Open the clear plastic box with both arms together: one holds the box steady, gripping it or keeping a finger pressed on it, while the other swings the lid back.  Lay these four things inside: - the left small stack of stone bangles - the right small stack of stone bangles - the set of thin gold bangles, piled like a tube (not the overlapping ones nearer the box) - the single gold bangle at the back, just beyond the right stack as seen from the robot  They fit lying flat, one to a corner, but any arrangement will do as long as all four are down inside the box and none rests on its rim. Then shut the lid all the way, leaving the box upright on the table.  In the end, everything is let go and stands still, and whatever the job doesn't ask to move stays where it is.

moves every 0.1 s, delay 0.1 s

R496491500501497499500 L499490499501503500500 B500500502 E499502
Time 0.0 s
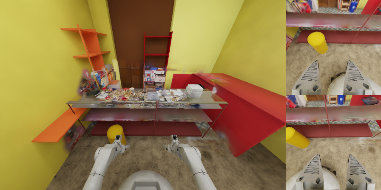C533 R565715346500588548600501497119e554608229 L451713347502587549600498499119e439608229 E500533

R491482500502493499500 L498480498502506500500
R483467498503486497492 L497463495503511501500
R480456497505482496492 L496450492504515501500
R477449497506480496489 L494441491505517502500
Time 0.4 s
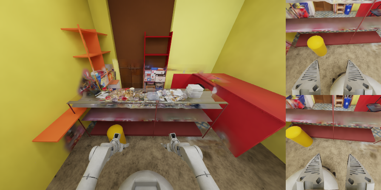C533 R559704347495585552599500510113e558608225 L451702347507585552599499488119e432605225 E500533

R477447496506479495494 L493439490505518502500
R476445497507478495490 L493438490505518501500
R476444498507478495494 L493438490505518501500
R476445498507478495490 L494439490505518501500
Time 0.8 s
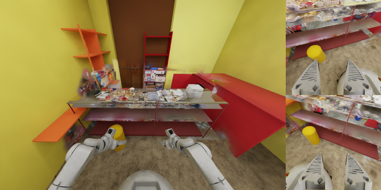C533 R547682346483581557592493539099e573606219 L449676344520581556594502465119e414596219 E500533

R476444499508478496494 L496439489505519501500
R475442501509479496490 L497438490506519500500
R473442500509478497494 L498438490506519500500
R472442501509478498490 L499442490505518500500
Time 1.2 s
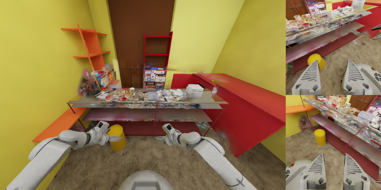C533 R536660345469575558576483563086e590603222 L445650342533576556582506443119e398582215 E500533

R473441502509479498494 L500445490504518499500
R473443502509480498491 L501459492503514499500
R474445503509481498494 L501473494502509500500
R480457503508485499494 L502487496501504499500
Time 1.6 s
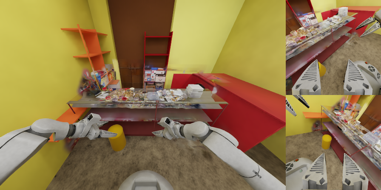C533 R523636345452569554552473581072e604598232 L444629339546572552568510427119e391571213 E500533

R487469503506490499500 L502496498
R492485500502495500500 L502500498
R497493501
R499498500
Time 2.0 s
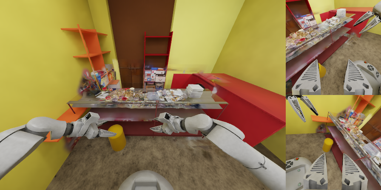C533 R520628346448567553545469584070e608595238 L445628339546572552567510427119e390570213 E500533

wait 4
B505499500
B510498499
B514497499
B519496499
B521495499
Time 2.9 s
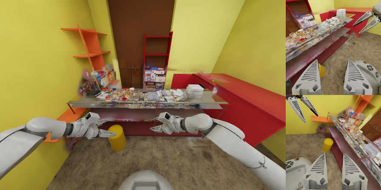C534 R516629347447567552543469585070e606597241 L442630339546572552568509427119e389572213 E500533

B522495499
B522495499
B523495499
B523495498
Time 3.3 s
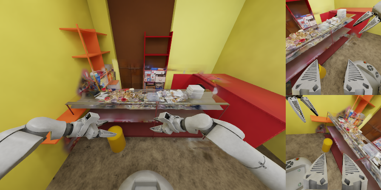C533 R521629349448567553545469584070e608597241 L445630342547572552567509426119e391571217 E500533

B523494498
B523494499
B522494499
B522494499
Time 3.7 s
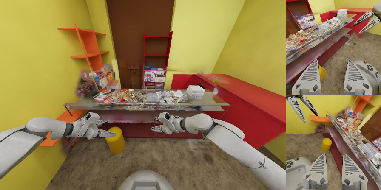C533 R520630348447567552544469584070e608597241 L445630340546572552568509427119e391572214 E500533

B522495499
B522495499
B523495498
B523495498
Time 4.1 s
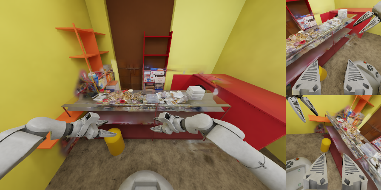C533 R515628351447567552543469584070e604596244 L440629343546572552568509427119e387570216 E500533

B523494498
B523494499
B523494499
B522494499
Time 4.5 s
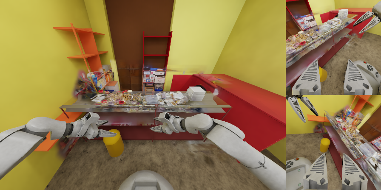C532 R519625344448567553544469584070e607592236 L444625337547572552567509426119e389567211 E500533

B522495499
B522495498
B522495498
B523495498
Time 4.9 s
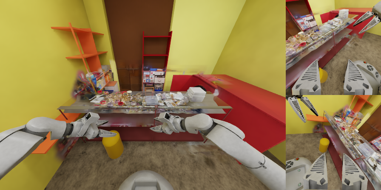C532 R521630351447567552544469584070e610597244 L446630343546572552568509427119e393572216 E500533

B523494499
B523494499
B523494499
B523494499
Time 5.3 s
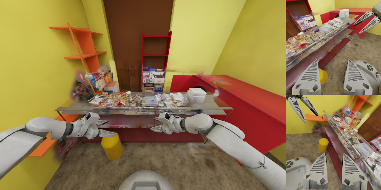C534 R518629348447567552544469584070e607597240 L443630340546572552568509427119e390571213 E500533

B523495498
B523495498
B522495498
B522495499
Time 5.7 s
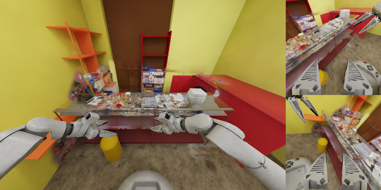C533 R520634349447567552544469584070e608601242 L445634341547572552567509427119e391576215 E500533

B522494499
B522494499
B523494499
B523495499
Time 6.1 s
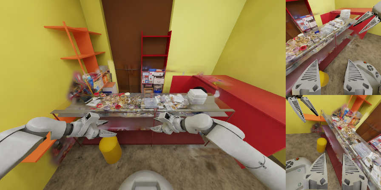C533 R520630346447567552544469584070e609597239 L445630339546572552568509427119e392572212 E500533

B523495498
B523495498
B523495498
B522494499
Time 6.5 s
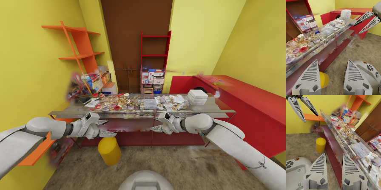C533 R517631349447567552543469585070e606599242 L442632340546572552568509427119e389574214 E500533

B522494499
B522494499
B522495499
B523495498
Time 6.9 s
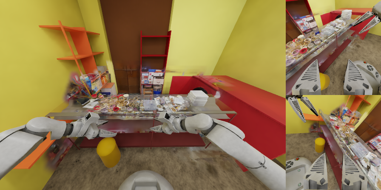C533 R519628344448567553545469584070e606596235 L444629337547572551566509426119e389570212 E500533

B523495498
B523495498
B523494499
B523494499
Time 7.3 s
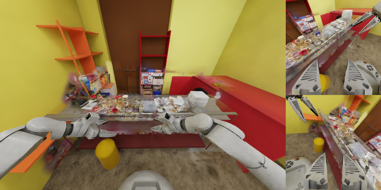C533 R519630349447567552544469584070e608598241 L444631341547572552567509427119e390573215 E500533

B523494499
B523494499
B522495498
B522495498
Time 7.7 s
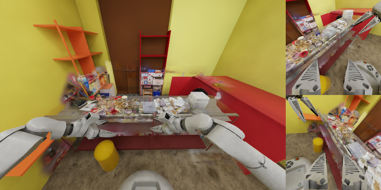C533 R518629349448567552544469584070e606596241 L443629341547572552567509427119e389571215 E500533

B522495498
B522495499
B523495499
B523494499
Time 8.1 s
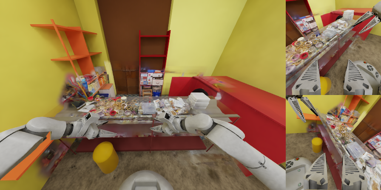C533 R519626348447567552544469584070e608594241 L444627341546572552568509427119e391569214 E500533

B523494499
B523494498
B523494498
B523495499
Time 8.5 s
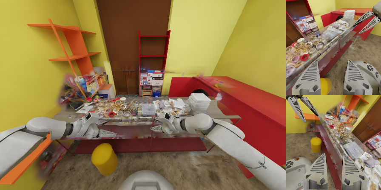C532 R519629345447567552543469585070e609597238 L444630336546572552568509427119e392571210 E500533

B522495499
B522495499
B522495498
B522495498
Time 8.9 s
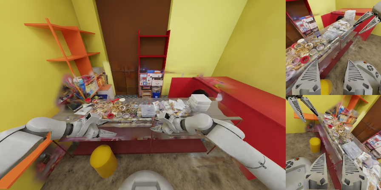C533 R518628347447567552544469584070e607596241 L443628339546572552568509427119e390570213 E500533

B523495498
B523494499
B523494499
B523494499
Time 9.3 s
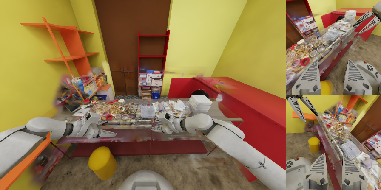C534 R518631346448567553545469584070e606598238 L443631338547572552567509426119e389573213 E500533

B523494499
B523495498
B523495498
B522495498
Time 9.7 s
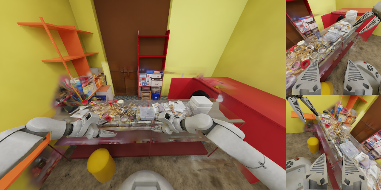C533 R520629348447567552544469584070e608596241 L445629341547572552567509427119e391571214 E500533

B522495499
B522495499
B522495499
B523494499
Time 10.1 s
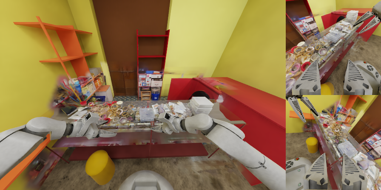C534 R518632346448567553544469584070e607599239 L443632339547572552567509427119e389574213 E500533

B523494499
B523494498
B523494498
B523495498
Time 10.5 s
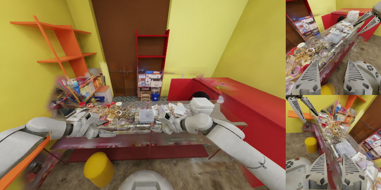C533 R518629350448567552544469584070e606597243 L443629343547572552567509427119e388571216 E500533

B523495499
B523495499
B522495499
B522495499
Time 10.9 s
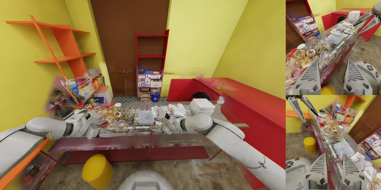C534 R518630346447567552543469585070e609597240 L444630337546572553569509428119e392572210 E500533

B522494498
B522494498
B523494498
B523495499
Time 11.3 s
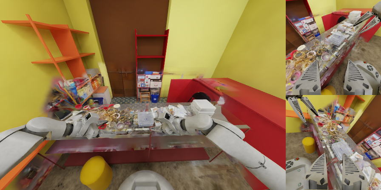C532 R518629349447567552544469584070e606596242 L443629342547572552567509427119e389571215 E500533

B523495499
B523495499
B523495499
B523495499
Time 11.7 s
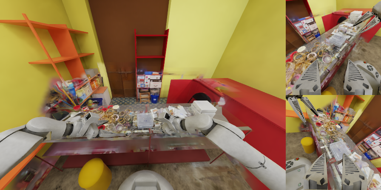C532 R520627349446567551542469585070e611594244 L445627340545572553569509428119e394569213 E500533

B523494498
B522494498
B522494498
B522495499
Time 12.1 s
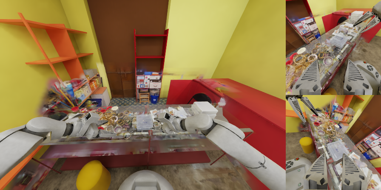C533 R520630346448567553545469584070e607597238 L445630338547572552567509426119e390572213 E500533

B522495499
B523495499
B523495499
B523495498
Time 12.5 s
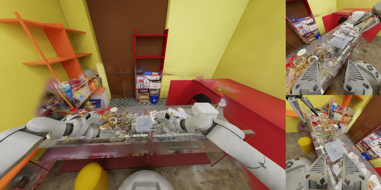C533 R519630349447567551543469585070e609598243 L444631340546572553569509428119e392572213 E500533

B523495498
B523494498
B523494499
B518495499
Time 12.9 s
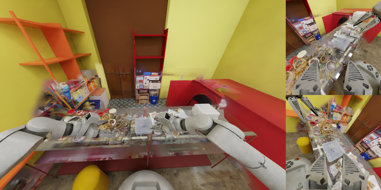C533 R518627349447567552544469584070e607595242 L443627342546572552568509427119e390569215 E500533

B513497500
B508498500
B505498500
hold
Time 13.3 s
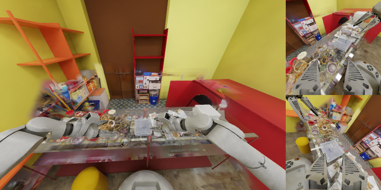C533 R525630347447567552544469584070e614597240 L450630339546572552568509427119e396572213 E500533

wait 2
R497502500501496499500 L503501505501504502493
R493504499502492498500 L506503510502507503493
R486509498503486496500 L511505521504513505481
R482511498504481495500 L515507529505518507485
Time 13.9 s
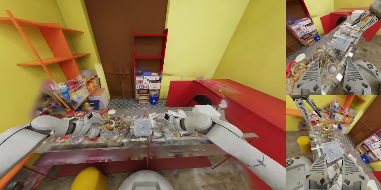C533 R517633344444567549536467587070e611597240 L448634340549572549562511422107e390572216 E500533

R482510501506478494500 L515507536507522508475
R481511502507476494500 L514505540509523509484
R480510503508476495500 L513504542510523509475
R480508505508476496500 L513502543510523508484
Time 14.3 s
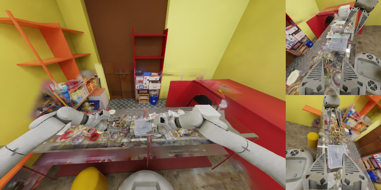C533 R508639342435569534505459591070e615593248 L457640350556574538534522408071e385568236 E500533

R479508504508476496500 L512499546510523507474
R478507505509476497500 L512495548511522507483e509493561
R476507504509476498500 L515494550512523506474e515497561
R476507504508476498500 L514493550513523505484
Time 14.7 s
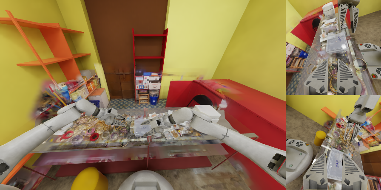C533 R499645341430570515468450581070e611593261 L464647364560577524495533406029e389567263 E500533

R476507503508477498500 L519496548512522503479
R476505504508478499500 L524501543510521503488
R482503503506483500500 L527509536508515502488e532493553
R487501504505488500500 L529515531506510501500e530491545
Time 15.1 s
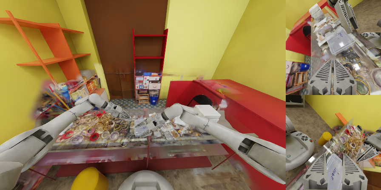C533 R491648340429570501447445565070e604594272 L471651376561577516470542414002e398569282 E500533

R493501502503494500500e498493514 L519513524504504500500
R497500501e504492509 L517510516
R502498504 L509507507
R500499502 L504502503
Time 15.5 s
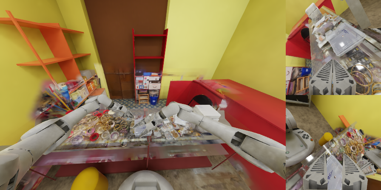C533 R489649341429570498442443558070e602593277 L479658384562577515465545418000e407568293 E500533

L500499502
L499499502
L499499502
hold
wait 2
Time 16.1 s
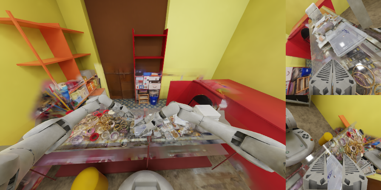C533 R489649341429570498442443558070e602593277 L479658384562577516465545418000e407568293 E500533

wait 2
R497510502 L504505501
R493520504 L507511502
R493523506 L512516501
R494520508 L515518502
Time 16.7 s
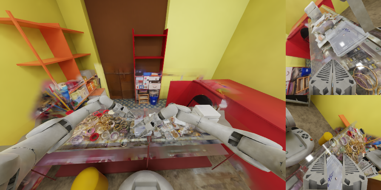C533 R487654342429570498442443559070e600594278 L480661385562577516465545418000e409568294 E500533

R497511506 L513514498
R499503502 L510509495
R500500504 L505506495
R499501506 L500505497e497496501
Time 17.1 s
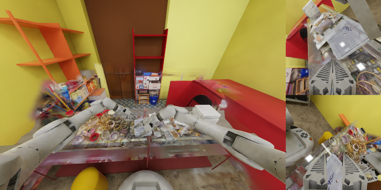C533 R486657344429570498443443559070e597595279 L485665384562576516465546419000e411570296 E500533

R499501507 L499503498e497494502
R500501506 L499496503
R501500506 L501496502
R500500505 L503497500
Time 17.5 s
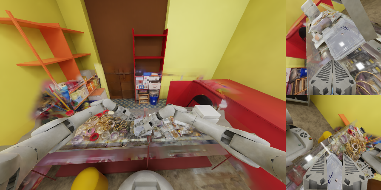C533 R485658345429570498443443559070e595595280 L484666384562577516464546418000e411569296 E500533

R500501503 L502500498
R501500502 L502500498
R501500502 L502500498
R501500502 L502500498
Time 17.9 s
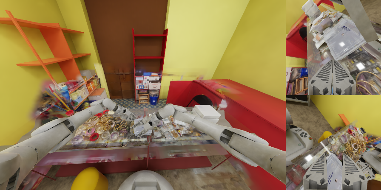C533 R485658346429570497442443559070e595594281 L484666384562577516465546418000e411569296 E500533

R501500503 L502500498
R501501502 L502500498
R501501502 L502500498
R501500502 L502500498
R501499503500501499500 L502500498
R501497504499502499500 L502500498
R501493505499503500500 L502500498
R501489506498504500500 L502500498
R502488508498506500500 L502500498
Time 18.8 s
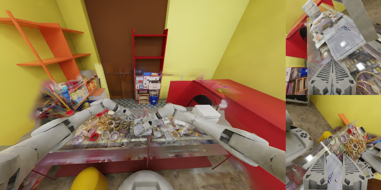C533 R485656346429571498443445561070e595594281 L484666384562577516465546418000e411569296 E500533

R502488509498507500500 L502500498
R503487509497509500500 L502500498
R504487510496511500500 L502500498
R505486510494514500500e512497495 L502500498
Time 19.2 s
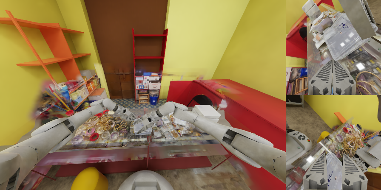C533 R485651348429570502449447568070e597594280 L484666384562577516465546418000e411569296 E500533

R506485511493517500500e513497493 L502500498
R507484513493520500495 L502500498
R507483514492521501495 L501500498
R507483517490522502492 L501500498
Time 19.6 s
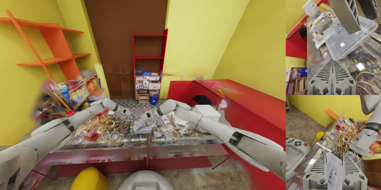C533 R486644352430571511468455583067e600594278 L484666384562577516465546418000e411569296 E500533

R508482520488523503495 L500500497
R506481522489521504492 L500501497e497495500
R506483523490518504494 L501501496e497496501
R506486522491515503493 L501496501
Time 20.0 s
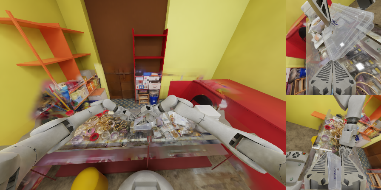C533 R488635359431570519497472596058e597595278 L484667383562577516465545418000e410568296 E500533

R505489521492513503495 L502496501
R505493517497508501500 L502498500
R505498512500504500500 L502498499
R505500510501503499500 L503498499
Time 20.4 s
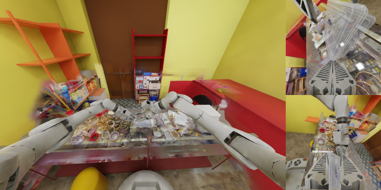C533 R488633361430569519507480598055e594596280 L484667383562577516465545418000e410568296 E500533

R505501509502503499500 L503498499
R505501509502502499500 L503498499
R506502508 L503498499
R507502508 L503498499
